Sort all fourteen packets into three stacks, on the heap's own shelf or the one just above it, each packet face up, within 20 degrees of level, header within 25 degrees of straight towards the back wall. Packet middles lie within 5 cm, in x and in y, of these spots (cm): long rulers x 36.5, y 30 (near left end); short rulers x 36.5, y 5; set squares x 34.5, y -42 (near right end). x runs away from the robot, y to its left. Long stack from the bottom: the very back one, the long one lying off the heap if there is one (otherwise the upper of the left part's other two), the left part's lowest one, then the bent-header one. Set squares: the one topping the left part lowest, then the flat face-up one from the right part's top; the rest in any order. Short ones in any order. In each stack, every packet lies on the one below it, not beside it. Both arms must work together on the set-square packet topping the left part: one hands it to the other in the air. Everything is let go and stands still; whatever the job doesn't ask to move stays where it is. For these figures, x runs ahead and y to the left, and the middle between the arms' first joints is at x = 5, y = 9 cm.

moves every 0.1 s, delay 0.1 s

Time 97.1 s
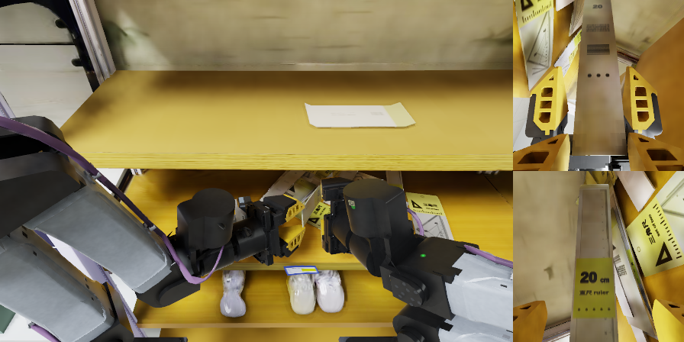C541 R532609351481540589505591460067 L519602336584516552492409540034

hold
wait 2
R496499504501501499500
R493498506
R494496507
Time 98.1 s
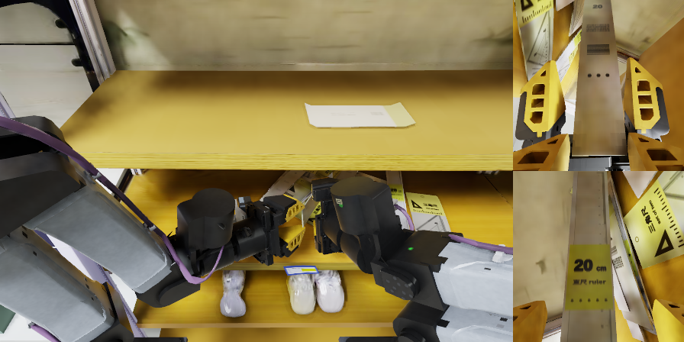C541 R528610351479543588509590458067 L519602336584516552492409540034

R498494508504505502500
R497494508504504502500
R500492508505504502500
R502492506505505502500
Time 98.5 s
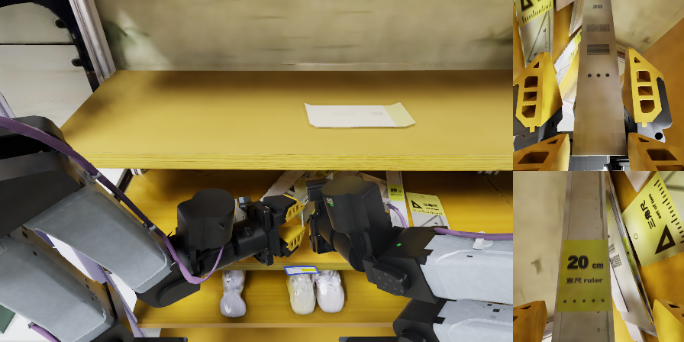C541 R526611352479544587509590457067 L519602336584516552492409540034

R503492505505505501500
R504494505504504501500
R505495505503504501500
R505496505503504501500
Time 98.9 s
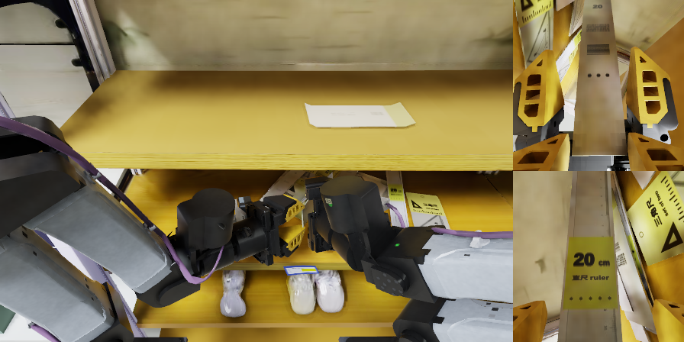C541 R525610353479542588508591458067 L519602336584516552492409540034

R504497503502503500460
R504498502501503500460
R503499501501502500478
R502500501500501500493
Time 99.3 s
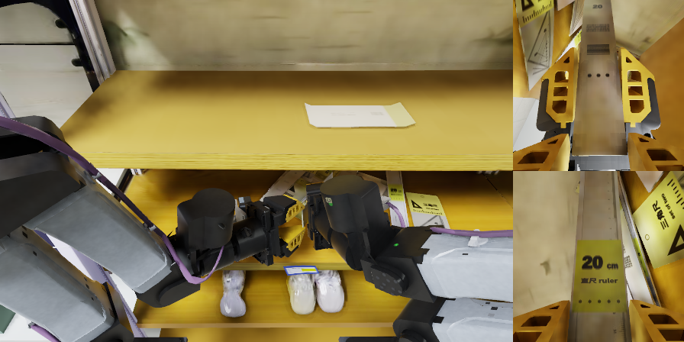C541 R525610353480541589507591460034 L519602336584516552492409540034

R502500501500501500493
R502500501500501500493
R502500501
R502500501
hold
R502500501
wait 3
L499500499500500500522
L499500499500500500522
L499500500500500500514
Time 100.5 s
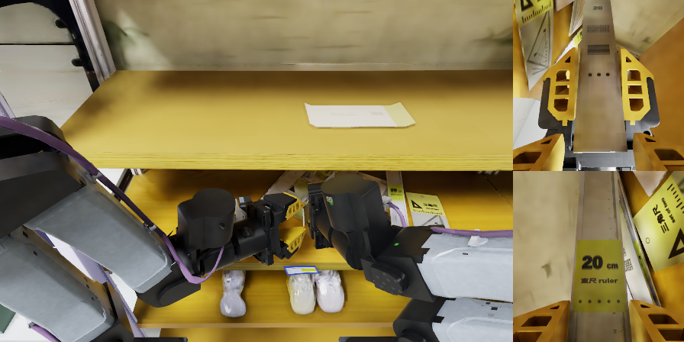C541 R527609354482540590506591460034 L519602336584516552492409540048

R495501497
R494501497
R495501498
R496501498
R496501498
R501500496 L491502503
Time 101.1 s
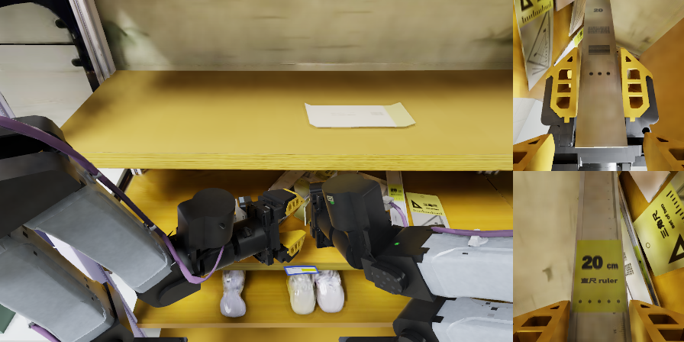C541 R527609354483540590506592460034 L519602336584516552492409540055

R507499495 L482504507
R507499495 L480494495505503502490
R505504495 L485479479510507503490
R504512495496498496490 L494478476510508502494
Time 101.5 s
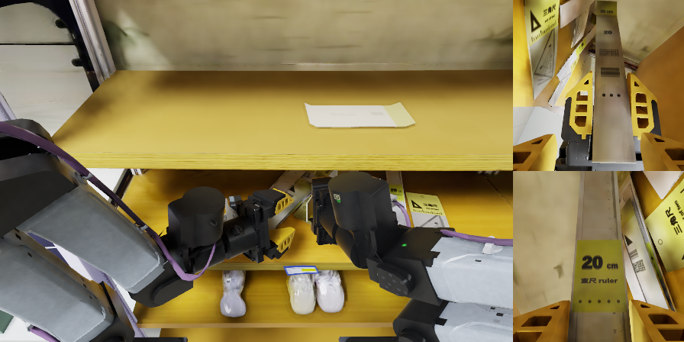C541 R527606354481536591503593463034 L514601338583515554492408538048

R503513495496498496490 L493487474510509506500
R503512496496499496490 L492504470508509513500
R503511496497499496490 L488502462511511514500
R503510496497499497490 L488495459514511512500
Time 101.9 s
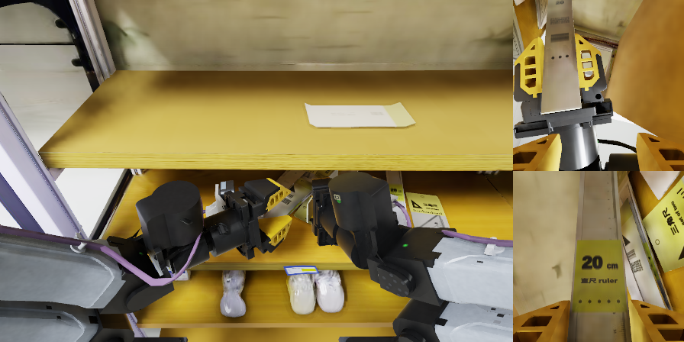C541 R528606354481537591503593463034 L511590333586505551491404526046

R502508497498499497490 L492511471508508514500
R502507497 L492518473506508517500
R501505498 L490515473508507517500
R501502499 L490508474508507514500
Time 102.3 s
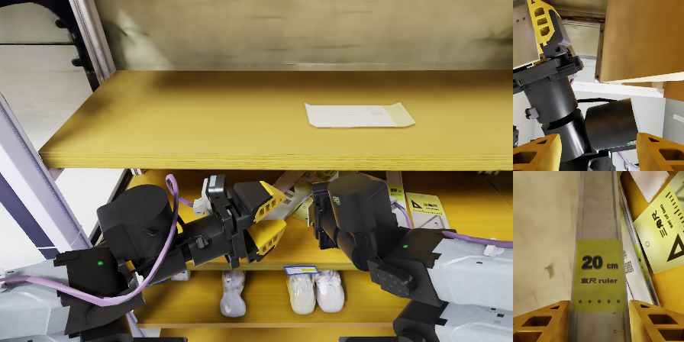C541 R528608353482540590506592460034 L508582322590498543494401510046

R491493501502497495490 L486491476511506510500
R482486503503495490490 L483485481512504510500
R479482504504494488490 L482485483512503510500
R476478506505495486490 L481480489512502510500
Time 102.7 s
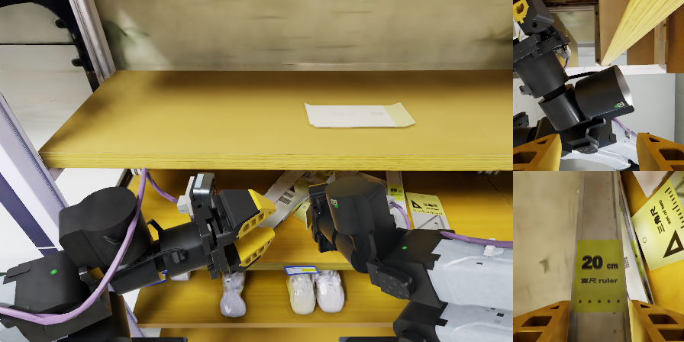C541 R525608352479541589513591461034 L503576313593497536499400496046

R478481506505496485490 L482479495512500511500
R479484505505496484490 L481474497512499510500
R479486505505497484490 L482469501513498509500
R478489505504497483490 L484466504513498509500
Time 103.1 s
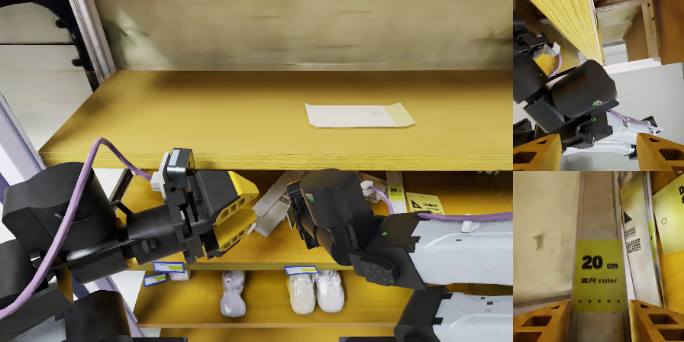C541 R517606352477543587530588465034 L497566312592498538505402483046

R477491504504497483490 L487466507513498509500
R477493504504497483490 L493470512512498510500
R477495503504497483490 L497474515511499511500
R477496503504497483490 L498474517510499510500
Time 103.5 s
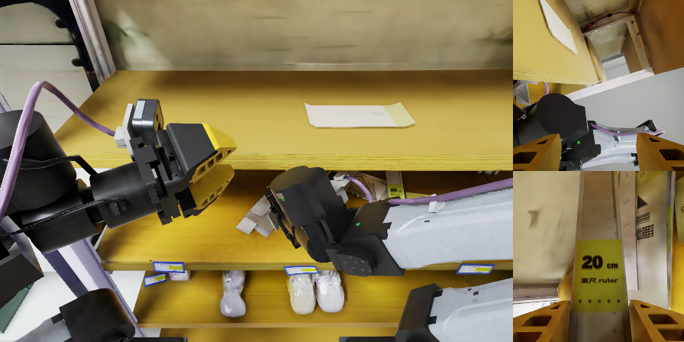C541 R509606352477546586547582469034 L491552318588496547512405470046

R475497503505497483490 L498477522511499509500
R473498503505497483490 L497479525511499509500
R474498503505497483490 L497482527511500508500
R474498504506497483490 L495483528513501507500
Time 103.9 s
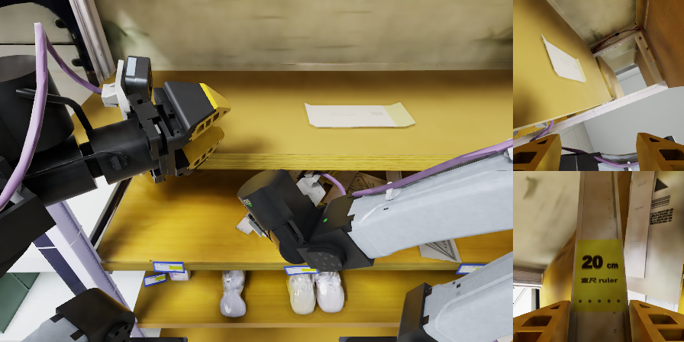C541 R501608351478548585563573474034 L489546328584501554524410465046

R474499504506497483490 L493484530514501506500
R473502504506496482490 L491485531515501506500
R482499503505498487490 L496484518513503504500
R483499504505498487490 L494486518514503504500
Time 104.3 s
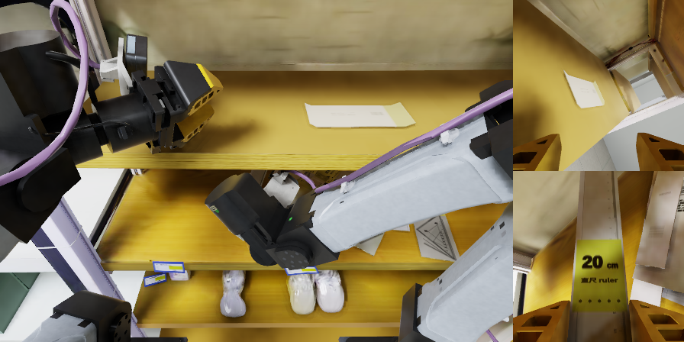C541 R492610351479550584575563481034 L485546341580504560533414461046

R481499504505497486490 L490489521514502505500
R475501505505496484490 L485492530514500506500
R469503505505494481490 L492495521510501505500
R467504505505492478490 L499492507509503503500
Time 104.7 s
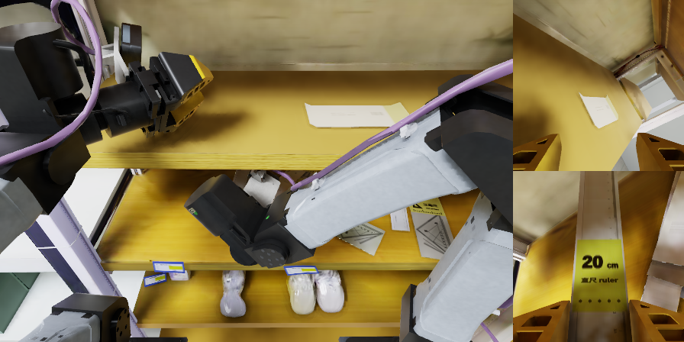C541 R485611351480550584583554488034 L480547350578503562539419456046

R464505505506491476490 L503487496508504501500
R464506504507490475490 L502488495507503501500
R466507503507491475490 L501490496505503501500
R468508502507491476490 L501491496504503501500
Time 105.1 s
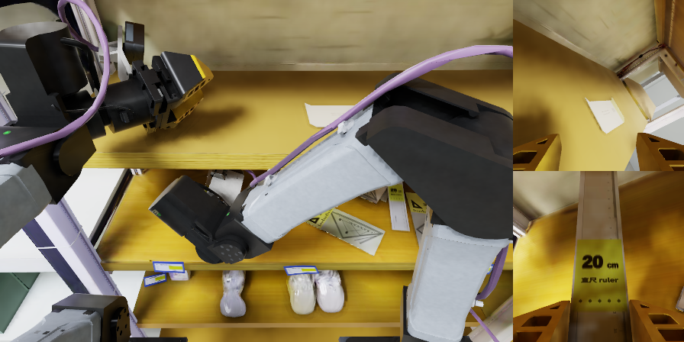C541 R473614353479552583593537500034 L480547352579503561540421453046

R472509504507493477490 L501492497503502500500
R474511506507494478490 L500493498
R478515510506495480490 L500496499
R480517513505495481490 L499498500
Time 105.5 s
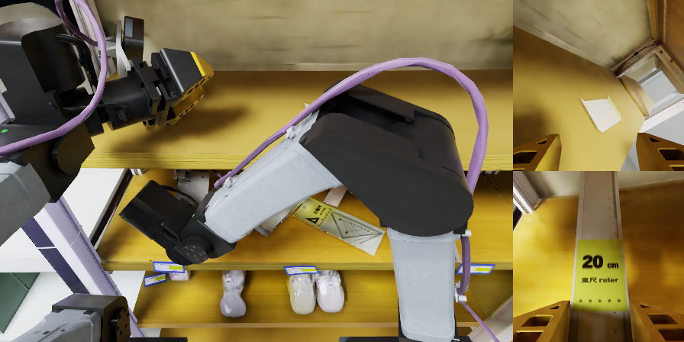C541 R463617354480553583598519511034 L481545351580502559539423450046

R485517514503496484490
R487516516503498486490
R491514514502499489490
R494513514501500492490
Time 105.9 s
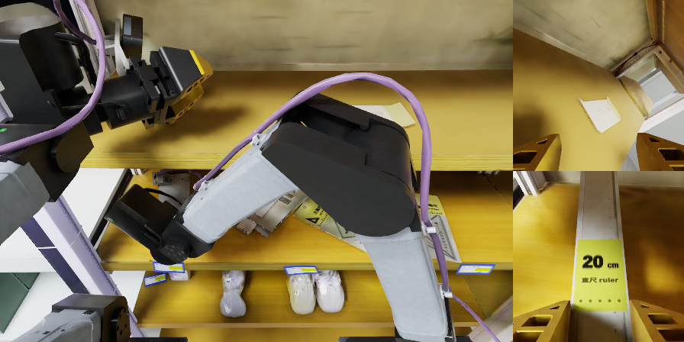C541 R457621357482554583598505518034 L480545351580501560539423449046

R498511509501500494490
R498508506501501496490
R497512503499501497490
R497517503497501497490
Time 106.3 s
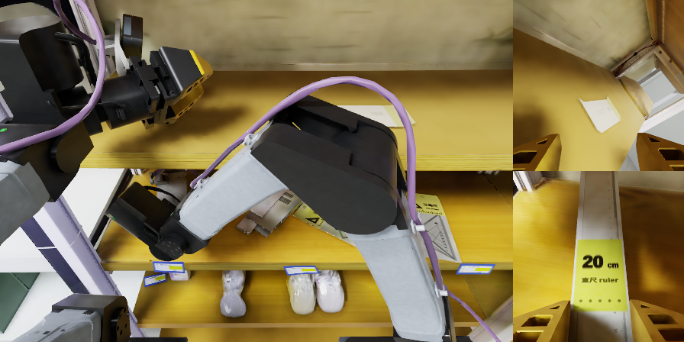C541 R457622359484554583598500519034 L480545351580501560539423449046

R497517503497501498490
R498518502496502498490
R498517502496502498490
R498517502496502499490
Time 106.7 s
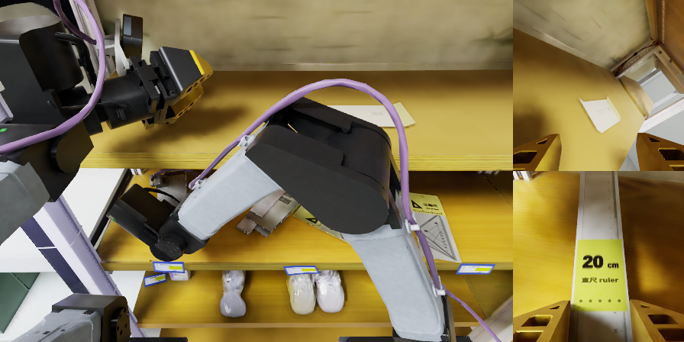C541 R457625359484557581598499520034 L480545351580501560539423449046

R499516502497502499490
R499515503498503500490
R499515503499503500490
R498516502499503500490
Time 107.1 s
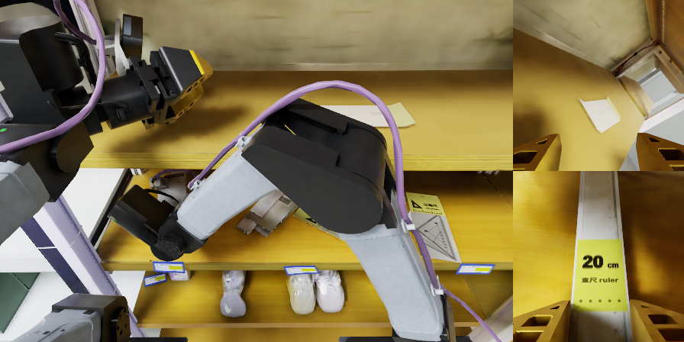C541 R457628359484559579598498521034 L480545351580501560539423449046

R498515503499503501490
R498512503500503501490
R498510503500504502490
R498508503501504502490
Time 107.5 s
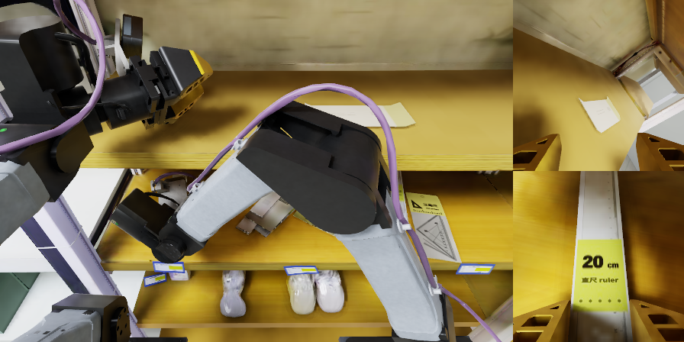C541 R457630358485560578598497521034 L480545351580501560539423450046

R498508503501504502490
R497508503501503502490
R497508503501503502490
R497505504501503502490
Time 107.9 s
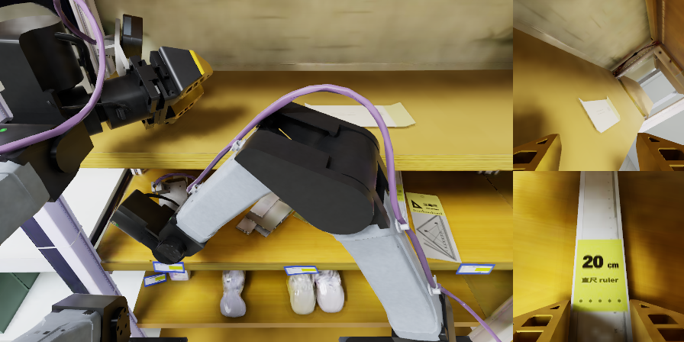C541 R457631359485560578598497521034 L480545351580501560539423450046

R498502503
R500502502
R502502501
R502502500
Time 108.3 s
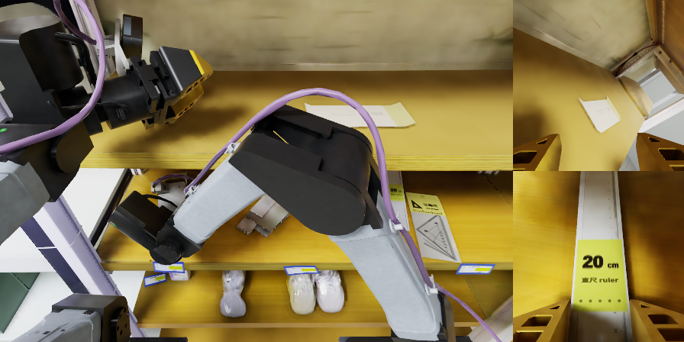C541 R456631359485559579598500519034 L480545351580501560539423450046

R502502500
R502502500
R502502500
R502502500
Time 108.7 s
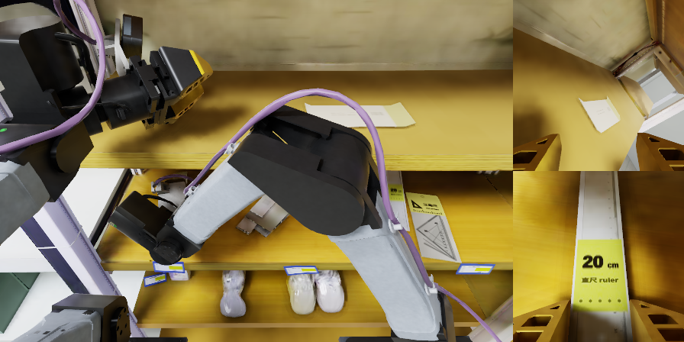C541 R456631359485559579598500518034 L480545351580501560539423450045

R502502499
R502502499
R502502499
R502502499
R502502499
R502502500
R502502499
R502502499
R502502499
R502502499
R502502499500500499514
R502502499499500499512
R502502499499500499509
R500502499
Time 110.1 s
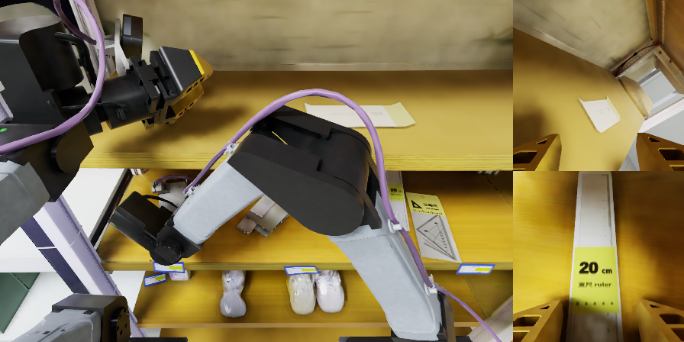C541 R456631360486559580598499518045 L480545351580501560539423450045

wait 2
R499493499501499500500
R499486499502499501500
R499479499504499501500
R499472499505499501500
R499465499507499501500
R500458500509500502500
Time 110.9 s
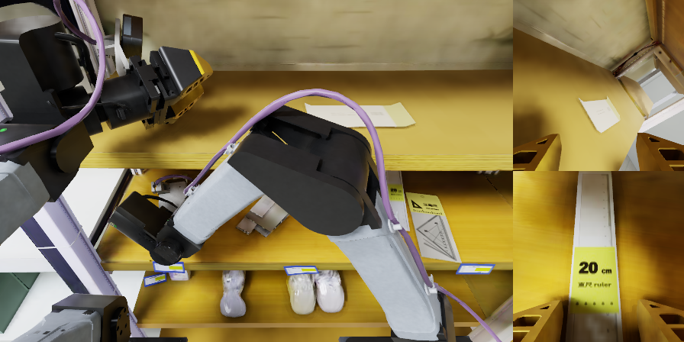C541 R457631360487558580598498518045 L480545351580501560539423450045

R504458497508500502522
R505458494508500503522
R510458488507500503512
R514459485506500502500
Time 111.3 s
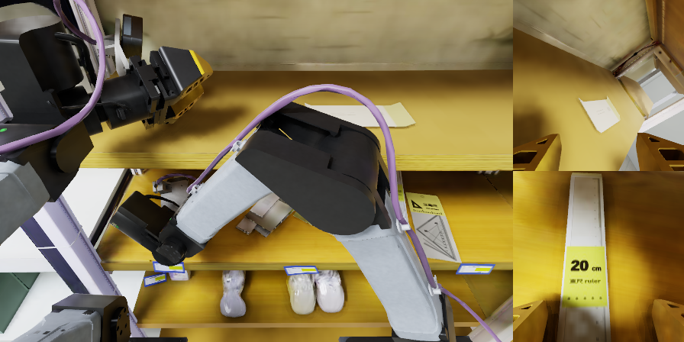C541 R460629358489558581598493518066 L480545351580501560539423450045

R520460483506500502500
R522462483505500503500
R529464483505500503500
R532467483504500503500
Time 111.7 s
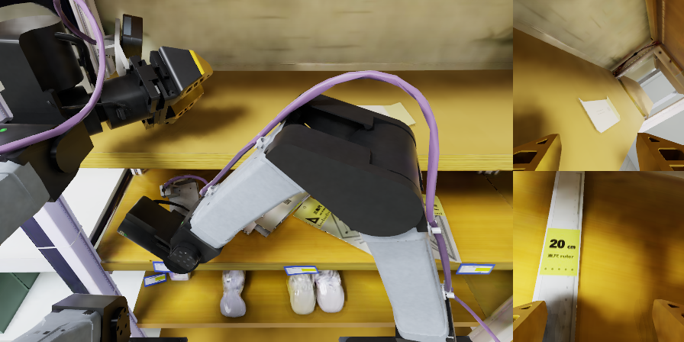C541 R466626353490558581597489520066 L480545351580501560539423450045

R523469488504501504500
R521471490504501506500 L509498488503501502509
R522474491504501507500 L517497475506503503509
R529476489503500506500 L524496465508504504505
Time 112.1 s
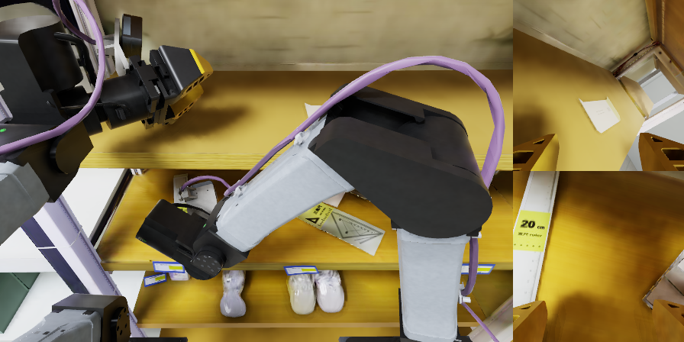C541 R478623348492560580597485521066 L481544350581501559538423449051

R517475493503500507500 L517500473506502504500
R518476494502500508500 L513512478503501505500
R525480494501499508500 L513520478502501506500
R535483491500499508500 L518526472502503507500
